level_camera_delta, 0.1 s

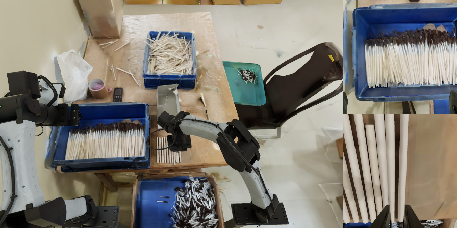R 41 909 393, 2 100 -2, 100 -2 7, 15. L -358 596 376, -1 88 48, 100 -1 4, 98. Camera 950, 1 84 55, 100 -1 0

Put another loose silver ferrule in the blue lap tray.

R535449531501461502499 L500500500500500500501
